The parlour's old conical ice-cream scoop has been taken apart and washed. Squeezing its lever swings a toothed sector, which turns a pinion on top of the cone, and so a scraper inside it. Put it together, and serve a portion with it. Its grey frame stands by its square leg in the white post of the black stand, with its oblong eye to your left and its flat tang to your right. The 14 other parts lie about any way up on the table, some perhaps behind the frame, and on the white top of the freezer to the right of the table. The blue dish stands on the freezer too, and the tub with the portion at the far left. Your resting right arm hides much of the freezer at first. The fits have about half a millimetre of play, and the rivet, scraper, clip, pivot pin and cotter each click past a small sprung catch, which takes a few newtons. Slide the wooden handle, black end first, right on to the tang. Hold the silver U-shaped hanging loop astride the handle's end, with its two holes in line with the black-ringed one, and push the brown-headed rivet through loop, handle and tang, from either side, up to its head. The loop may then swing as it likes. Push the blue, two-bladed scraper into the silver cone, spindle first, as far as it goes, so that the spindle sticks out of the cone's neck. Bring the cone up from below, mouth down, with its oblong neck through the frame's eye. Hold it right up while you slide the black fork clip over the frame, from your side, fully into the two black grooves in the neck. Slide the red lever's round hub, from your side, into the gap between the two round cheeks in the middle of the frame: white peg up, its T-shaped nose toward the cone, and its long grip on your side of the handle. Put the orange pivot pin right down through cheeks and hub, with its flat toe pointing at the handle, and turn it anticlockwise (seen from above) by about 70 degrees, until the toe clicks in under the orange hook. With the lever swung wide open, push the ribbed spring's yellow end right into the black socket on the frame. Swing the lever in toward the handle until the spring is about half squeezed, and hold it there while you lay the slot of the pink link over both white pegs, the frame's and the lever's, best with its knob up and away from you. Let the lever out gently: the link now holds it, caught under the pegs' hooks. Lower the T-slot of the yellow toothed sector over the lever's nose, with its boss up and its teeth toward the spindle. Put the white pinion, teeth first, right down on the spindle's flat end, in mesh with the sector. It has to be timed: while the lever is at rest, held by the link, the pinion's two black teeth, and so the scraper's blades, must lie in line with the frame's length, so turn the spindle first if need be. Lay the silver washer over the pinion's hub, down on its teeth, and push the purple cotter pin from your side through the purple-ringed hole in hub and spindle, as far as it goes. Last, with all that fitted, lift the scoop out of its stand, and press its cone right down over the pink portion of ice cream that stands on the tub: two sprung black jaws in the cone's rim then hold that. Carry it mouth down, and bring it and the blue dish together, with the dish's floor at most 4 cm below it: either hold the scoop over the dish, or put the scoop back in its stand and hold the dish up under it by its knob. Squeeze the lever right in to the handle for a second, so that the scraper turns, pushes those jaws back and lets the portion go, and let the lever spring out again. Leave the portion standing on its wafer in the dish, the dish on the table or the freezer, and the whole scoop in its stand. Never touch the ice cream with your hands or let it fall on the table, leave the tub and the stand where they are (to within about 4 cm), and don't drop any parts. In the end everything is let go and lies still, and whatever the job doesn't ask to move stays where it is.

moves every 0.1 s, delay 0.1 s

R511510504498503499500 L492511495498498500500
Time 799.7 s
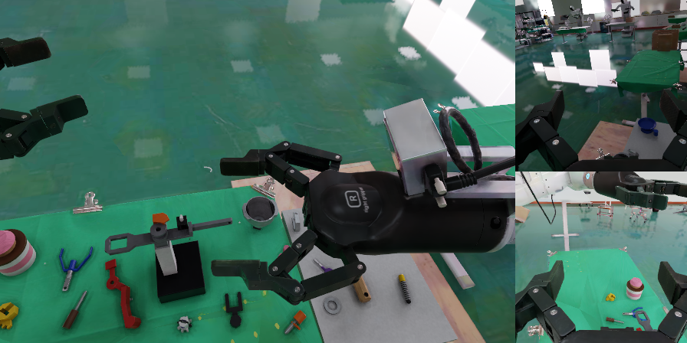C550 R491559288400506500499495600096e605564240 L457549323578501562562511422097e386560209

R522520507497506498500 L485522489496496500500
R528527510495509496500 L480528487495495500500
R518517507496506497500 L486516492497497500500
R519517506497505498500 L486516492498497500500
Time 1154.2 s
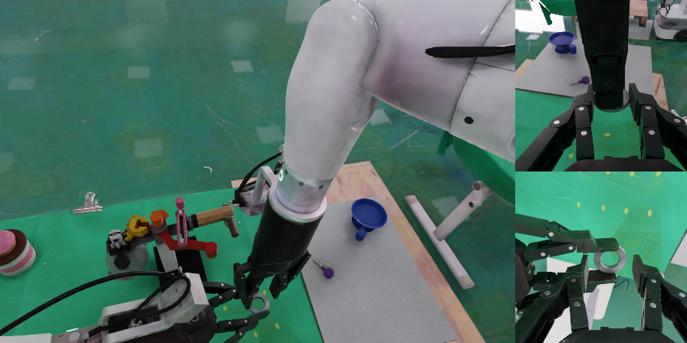C550 R510635296489598486591516538048e556520278 L512640296587534536539497408037e404576218

R501474505
R499491501
hold
hold
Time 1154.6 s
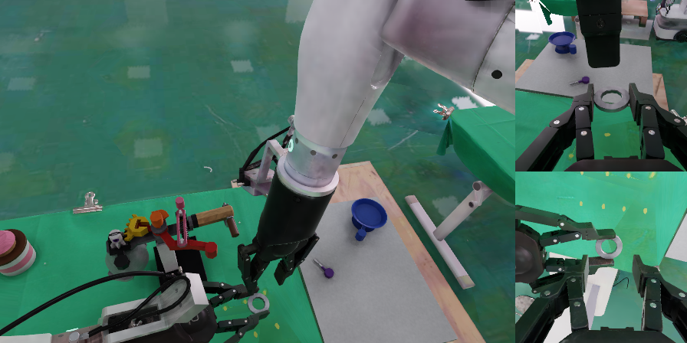C550 R511627298489598486591516538048e556515278 L512640296587534536539497408037e404576218

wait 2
R491499508502501502500 L486496504500497500490
R482498516504503505500 L472492508501493500490
R476497521505504506500 L463491511501491500490
R485498515503502504500 L474494507501494499490
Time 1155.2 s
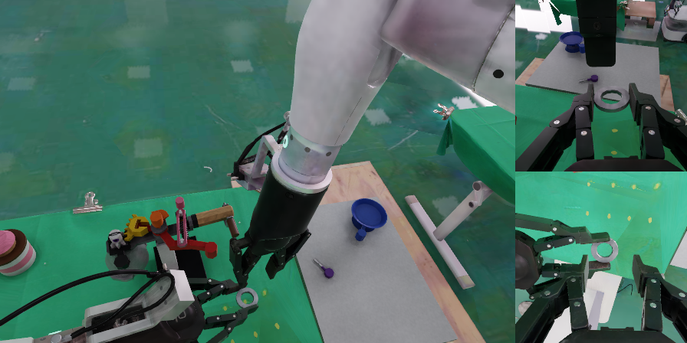C550 R506626301484598490591518536048e556515278 L505638298585534542545498411037e400575214

R485498515504502504500 L475493508501493499490
R481499517504503505500 L471491508501492499490
R478498521505504507500 L464491511502491500490
R485499515504503505500 L475493508501493500490
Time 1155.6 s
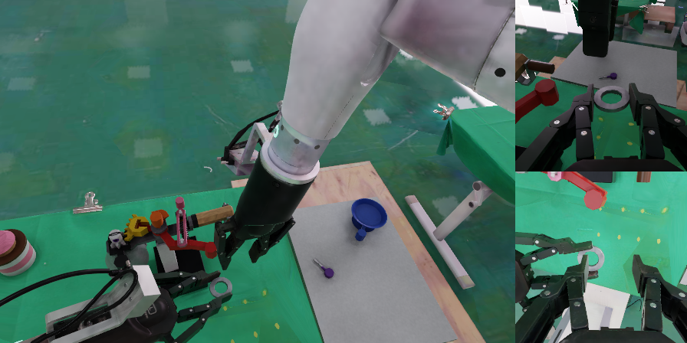C550 R499625308477597496591523534048e556515278 L494634302580532551554499416037e394574207

R485499514503503504500 L476493507501493499490
R482498519504503505500 L471491510502492499490e496504478
R478498521505503506500 L463492512501490500490e496504476
R485499513504502504500 L476495507501494500490
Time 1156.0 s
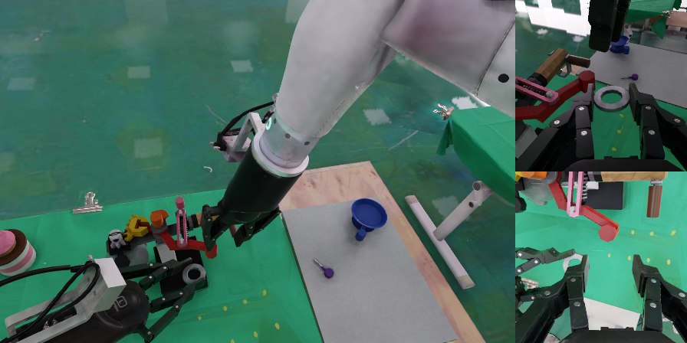C550 R492624315470595503591527531048e557516278 L482631306574530560563500423037e392574199

R486499514503503504500 L476496509502493500490
R482498519504504505500 L472494512502491500490
R478498522505504506500 L466493515502489499490
R484499513504502504500e502510501 L476495511502493499490
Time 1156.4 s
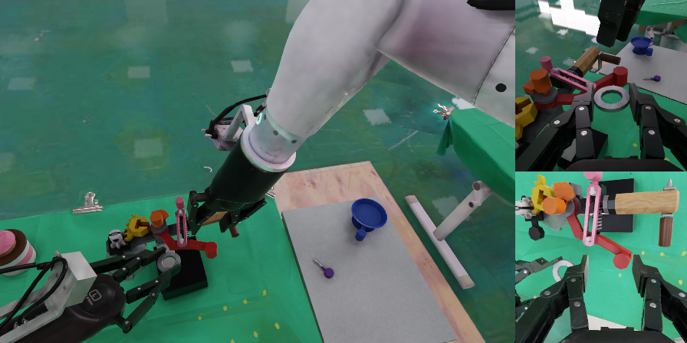C550 R485623322464593510591532528048e558517278 L471629310566528569572502430037e391575193

R494500505e502508501 L477497511502492499490
L472496515503490499490
R502501500 L468496517503489499490
L478497512502492499490e511513489
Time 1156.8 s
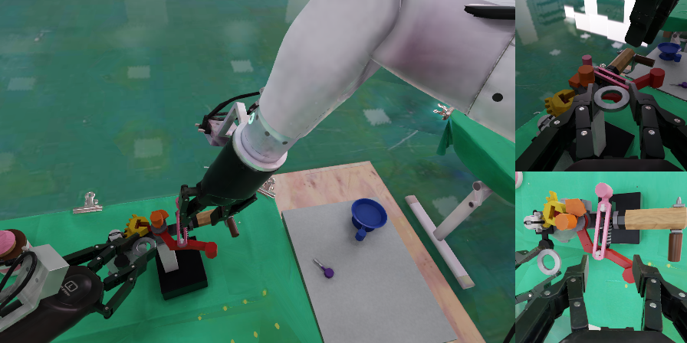C550 R482623324462592513590533528048e558519278 L460627316557525578580504440037e392577188

L479499511503492499490e516516488
L481500511504492500490
L481500511503492498490
L484499509502493498490
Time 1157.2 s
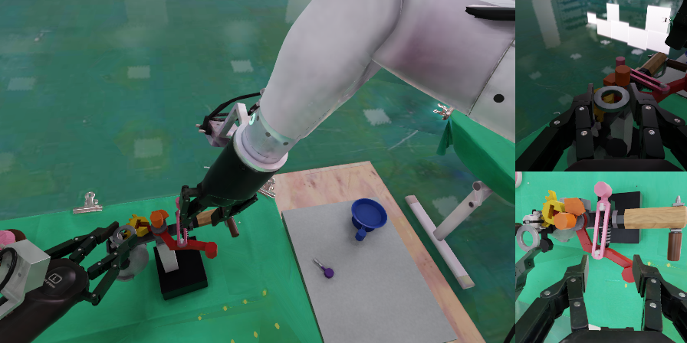C550 R482623324462592512590533528048e558520278 L452626320549521585586506449037e397582184

L488499507502495499490
L493499504501497499490
L496503502501498499490
L498506501
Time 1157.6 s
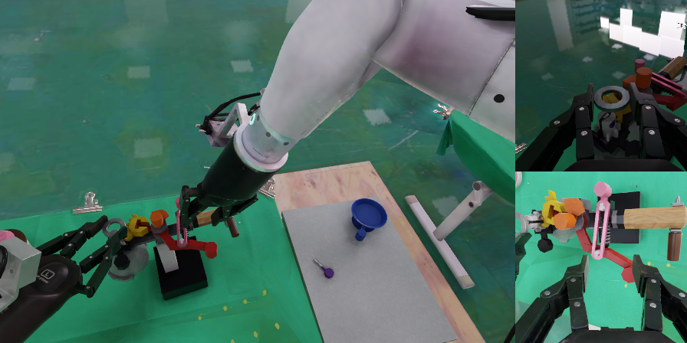C550 R482623324462592512590533528048e558520278 L446626323543518589590505456037e401585183

L499507501
L499506501500499500490e510508500
L498505502501498500490e512508499
L501507500
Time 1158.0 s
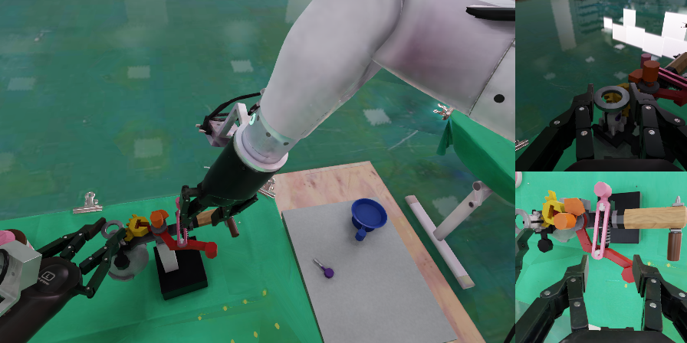C550 R482623324462592513590533528048e558520278 L445629324541517590591506458037e404587183

L500504500
hold
hold
hold
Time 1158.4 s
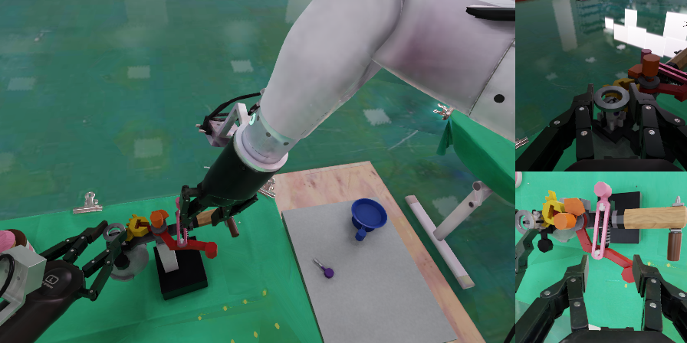C550 R482623324462592513590533528048e558520278 L445631324540517590591506458037e406589183

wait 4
L500500500502500498490
L499499500503501497490
L500503499
L500504500
L501507500
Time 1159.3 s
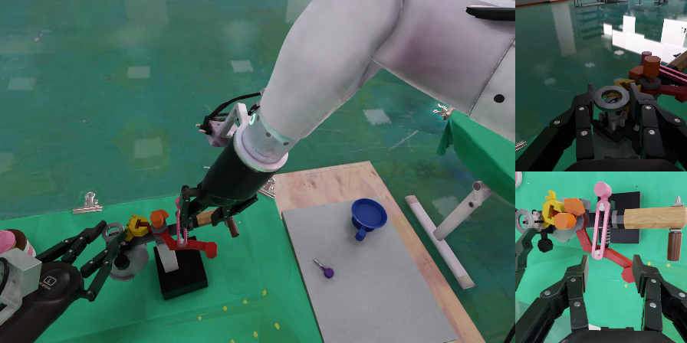C550 R482623324462592513590533528048e558520278 L444631324541514590591505458037e408590185

L501507501
L501504500
L501504500
L501505500
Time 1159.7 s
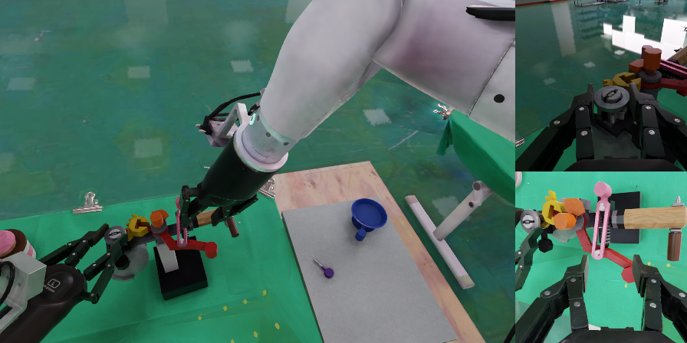C550 R482623324462592513590533528048e558520278 L445634324541514590591504458037e409591187

L500506500
L501503500
hold
hold
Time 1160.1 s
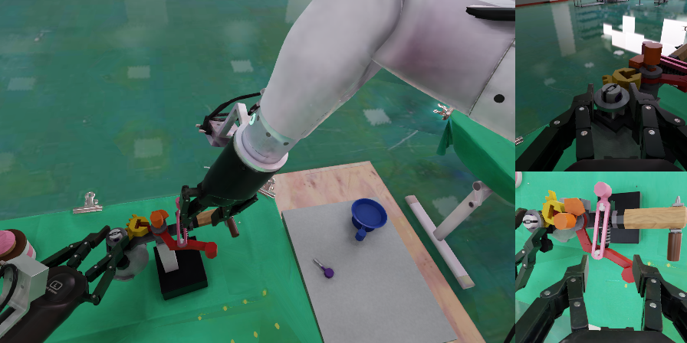C550 R482623324462592513590533528048e558520278 L445636324541514590591504458037e410591188

hold
R513507501500499499495 L500500499500500500514
R526515502501499498495 L500500500500500500514
R534519503501500497500 L500500500500500500511
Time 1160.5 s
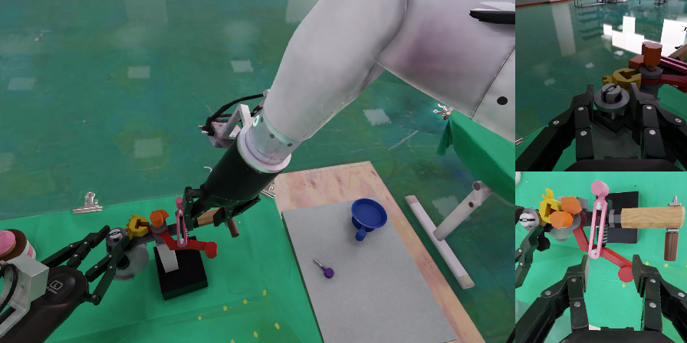C550 R485625325463592513590532529046e560520278 L445635324541514590591504458043e410591188

R535519503502500497500 L498500495
R535519503502499497500 L497499492
R536520502502499497500 L494499490
R535520502502500496500 L492497486
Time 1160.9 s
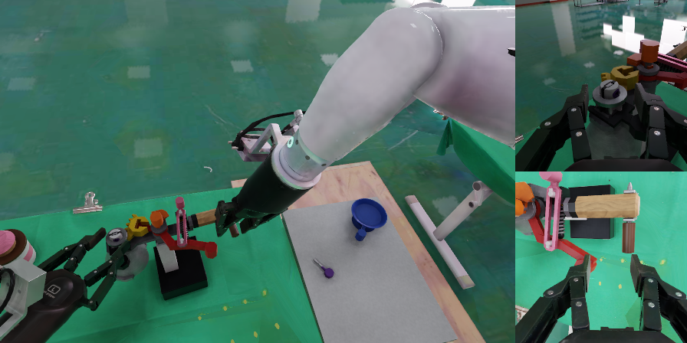C550 R498632326466593515591528531044e569523276 L444636322541514590591504458049e410591186

R534520502502500496500 L491496482
R534519502502500497500e519514494 L490496480
R535520502502500497500e519515493 L494497488
R534521502502500497500 L498498496e503502495
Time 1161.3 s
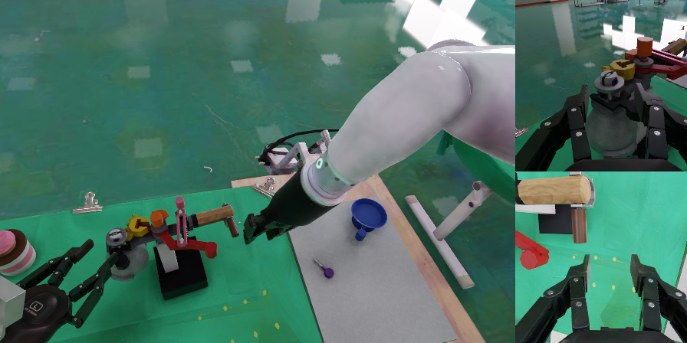C550 R511640326470594517592523533044e576527274 L441635315541514590591504458049e408590181

R532520502502499497500 Le505503499
R533521501502499496500
R534521501502500496500
R533521501502500497500
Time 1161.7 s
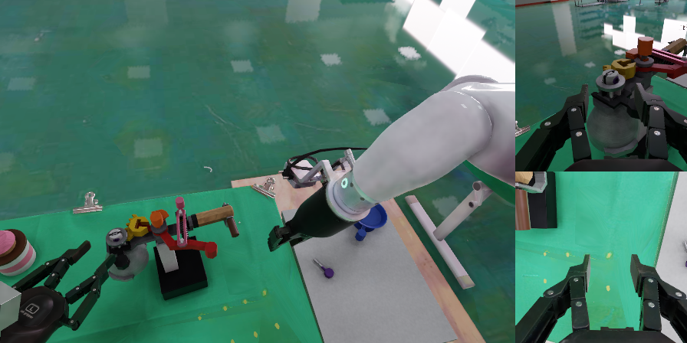C550 R523648328474594520592518534044e583531271 L440634315541514590591504458049e408590180

R534521501502500497500
R534522501502500496500
R533522501502500496500
R532522500503499497500
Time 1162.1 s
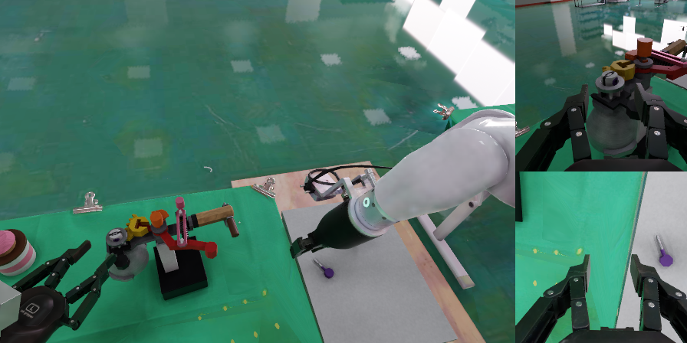C550 R536656328478595523593513535044e588535268 L441634315541514590591504458049e408590179

R534522500503499497500
R534522499502500496500
R533522501502500496500
R530522501503500496500e509515490
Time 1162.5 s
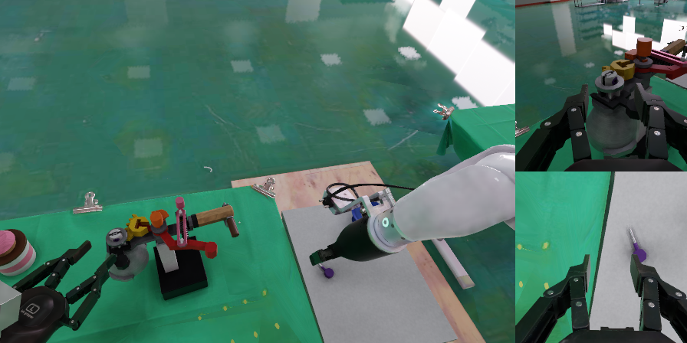C550 R548664329482595527593507537044e593539264 L441634315541514590591504458049e408590179

R528520500503500497500e509514490
R519515499502499498500
R512514502
R507515502
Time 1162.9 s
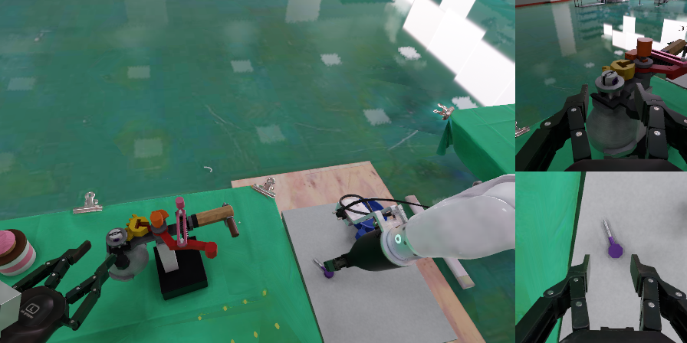C550 R558671330486594530593502538044e595543262 L441634315541514590591504458049e408590179

R501513501500500499500
R498510502
R499509502
R501509500
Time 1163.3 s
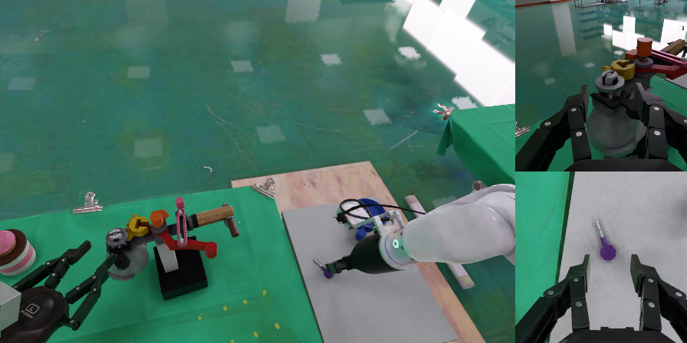C550 R560676331487594531593501537044e594546262 L441634315541514590591504458049e408590179

R499507501
R499507501501500500500
R499507501
R499505499
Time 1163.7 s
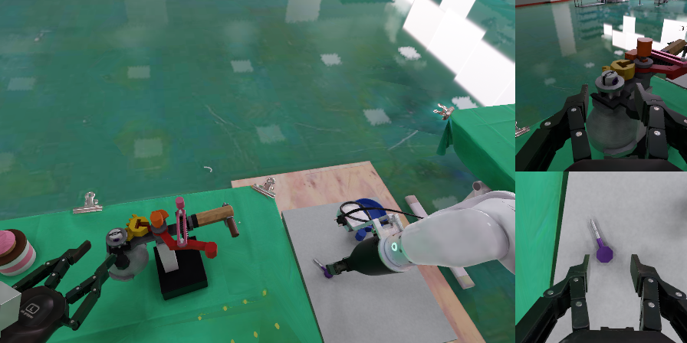C550 R560679331487594532593501537044e593548262 L441634315541514590591504458049e408590179

R499503499
R498501500
hold
hold
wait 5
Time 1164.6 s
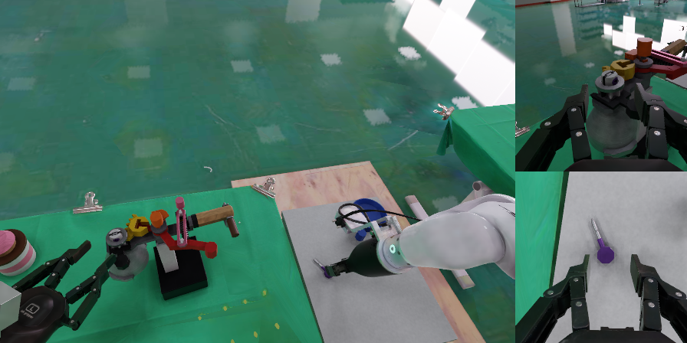C550 R560680331487594532593500537044e592549262 L441634315541514590591504458049e408590179

R497509501
R494518502500501500500
R492522502
R492520504
R494514504
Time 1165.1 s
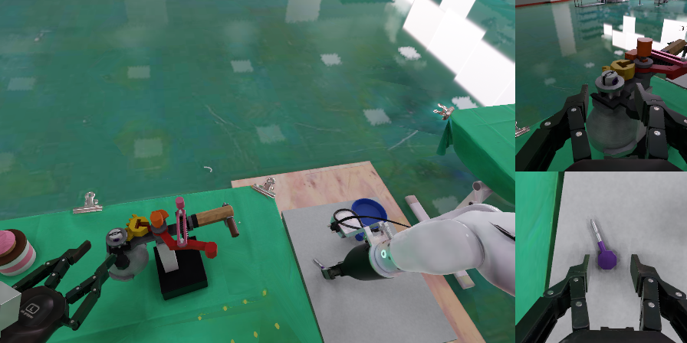C550 R559686332488594532593500537044e589553263 L441634315541514590591504458049e408590179

R494510502
R497504502500500500466
R498501501500500500466
R499499501500500500476
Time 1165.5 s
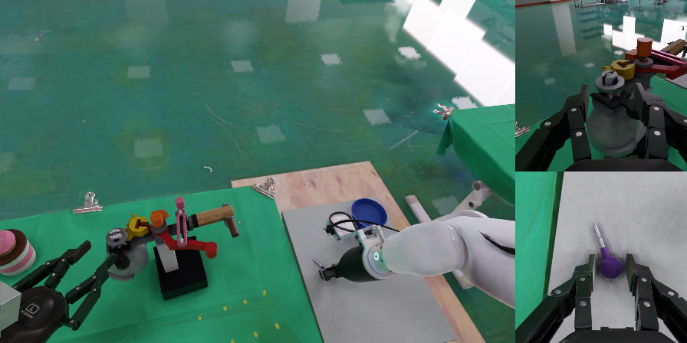C550 R558690333487594532593500537027e585557263 L441634315541514590591504458049e408590179

R501499500500500500489
R500499500500500500489
R500499500500500500489
R501492501
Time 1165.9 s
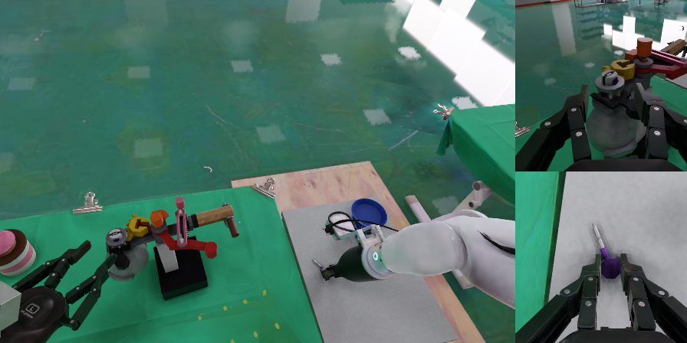C550 R557690333487594531593500537021e585557263 L441634315541514590591504458049e408590179

R501484501
R502475503
R503470502
R504480503
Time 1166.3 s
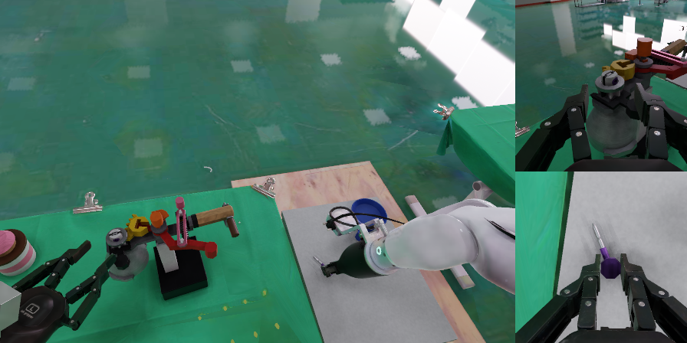C550 R557683332487594531593501537021e588552264 L441634315541514590591504458049e408590179

R504492503
R503500499
hold
hold
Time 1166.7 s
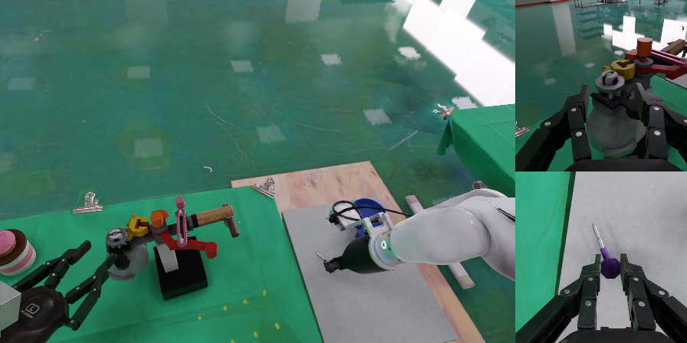C550 R557680333487594531593500537021e590549264 L441634315541514590591504458049e408590179

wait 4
R487494496498502502490 L499500495499504503500
R473489491496503505490 L499499490498507507500
R465485490496502506490 L496498489498509509500
R475490493497501504490 L498500492499506506500
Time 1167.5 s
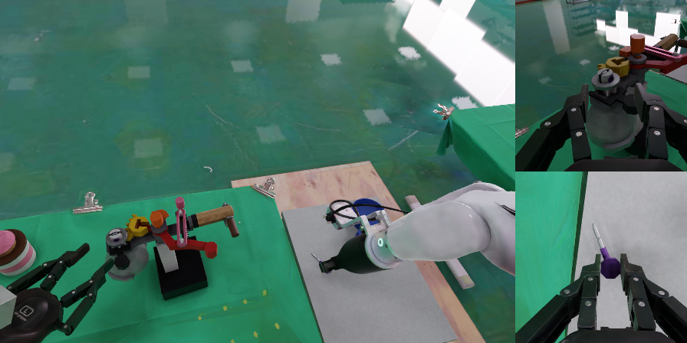C550 R554678331486595529594504534021e590548264 L441634313545516588588507454049e405588179

R475489493498501504490 L497503495499506507500
R471487490497503505490 L500507494498508508500
R466485489496502506490 L496505495497508510500
R478490493497501503490 L498505496498505507500
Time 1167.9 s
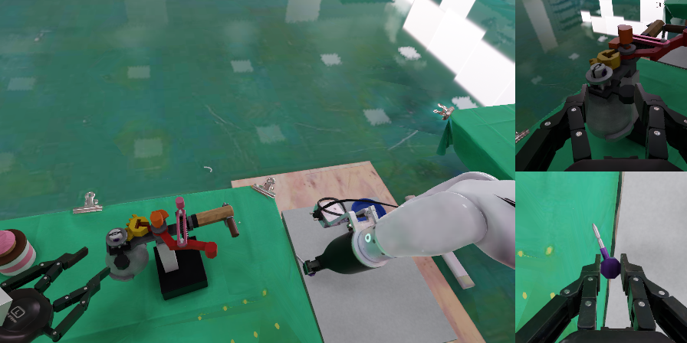C550 R541673326479595525595513530021e589545265 L440635310553524582581515443049e398583182

R474489493497501504490 L498505498499505507500
R470487490497502505490 L499509497497507508500
R464485488496503506490 L497508497497508510500
R475489493497501504490 L497506497498505507500
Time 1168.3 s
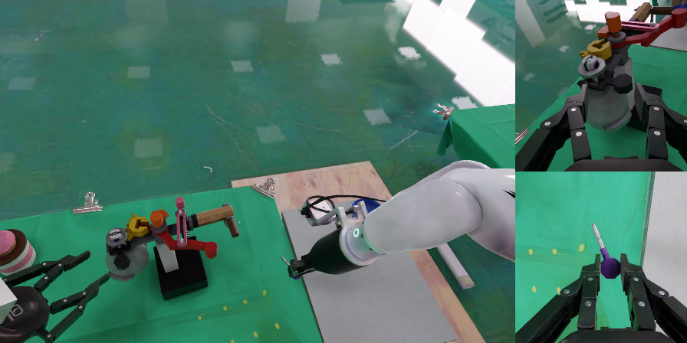C550 R531668322475594521595520526021e587543267 L440637309557532576573522436049e393578186

R475489493497501504490 L499507497498505507500
R471487490497502505490e496502502 L500509496498506509500
R463484488496502506490e495502502 L498507498499507511500
R476490492497501504490 L498506498499505508500
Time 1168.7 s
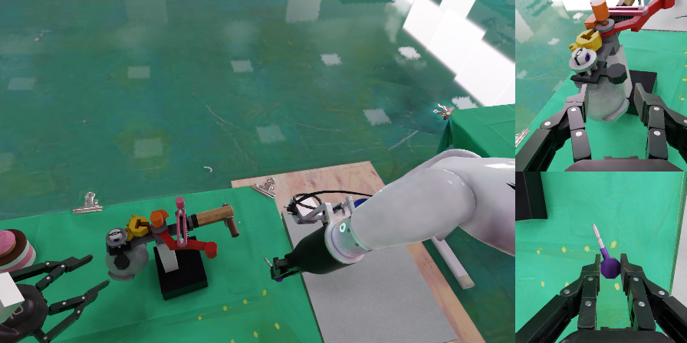C550 R521663319469593518594527522021e586543268 L441640308559541570565528429049e390574189

R477491490497501504490 L499506498499505507500
R471488488497502505490 L500509496498506509500
R464484488496502506490 L500509496498507511500
R475488493498501504490 L498506498499504508500
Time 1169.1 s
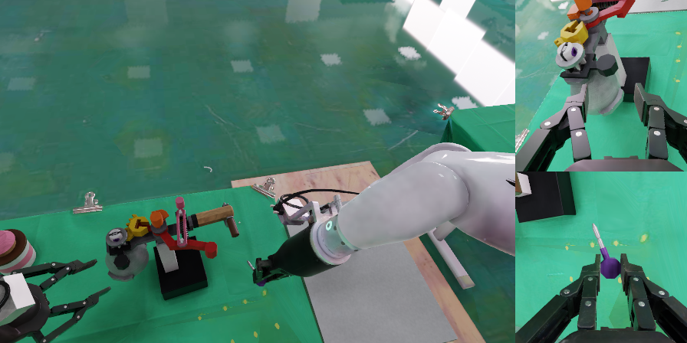C550 R511659314464592514593534517021e584542269 L441642306559549564555533424049e387570193

R475488493498502504490 L498506497499504508500
R471486490497502505490 L500509495499506509500
R465482489496502506490 L500509496499507511500
R475487493497502504490 L499507497499504508500
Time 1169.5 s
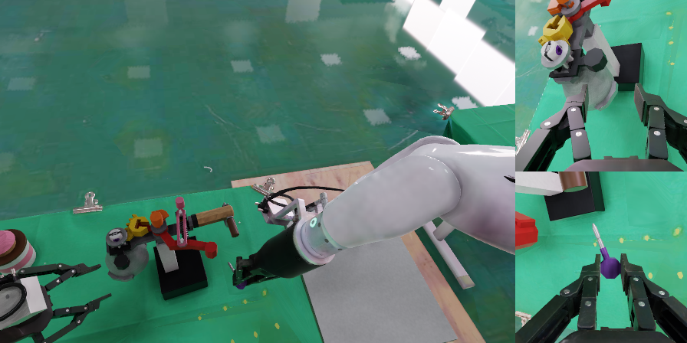C550 R500654311459590512591540512021e582542270 L442645305557557559545538419049e385566195

R475488494498501504490 L499506497500505508500
R470485492497502505490 L498510495499506509500
R464481490497503506490 L500510495499507511500
R475486494498501504490 L499507497500505508500
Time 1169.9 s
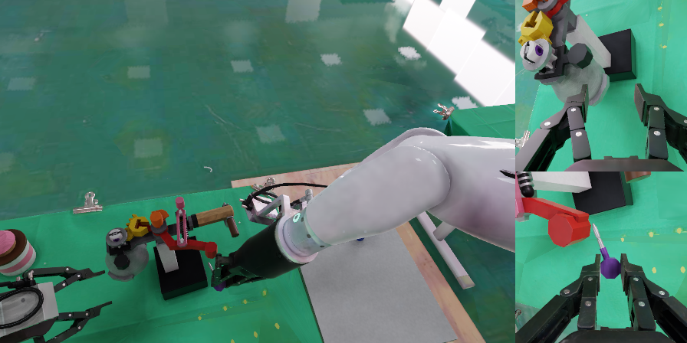C550 R490649308454588509589546507021e580541271 L442649303554565553534541415049e384563198

R476486496498501504490 L498502499501502503500
R471483496497503505490 L497501500
R463480494497503507490e490504503 L497501500
R474486496498501505490e493505502 L498500501
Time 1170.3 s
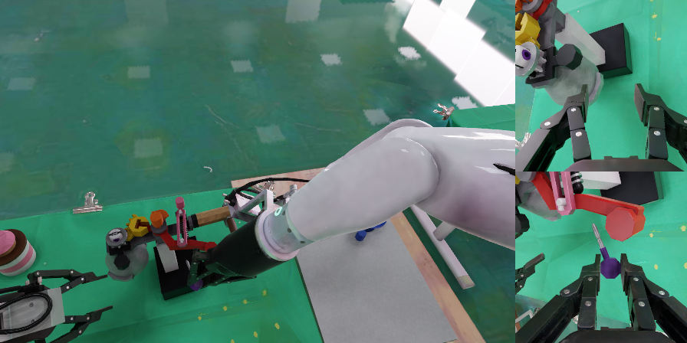C550 R480643306448585508586552501021e577540273 L442650302553567552529543414049e383562199

R476488496498501504490 L498500501e497493502
R471487496497503505490 Le497493502
R462482497497503506490
R474487498498502504490
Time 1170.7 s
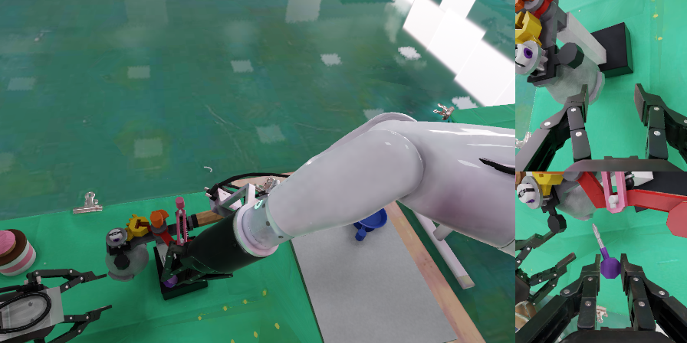C550 R471639305444582507582556497021e574541274 L442650303553567552529543415049e383561200

R474491500498502504490
R472495501497503504490
R469495499497502505490
R475497497497501504490
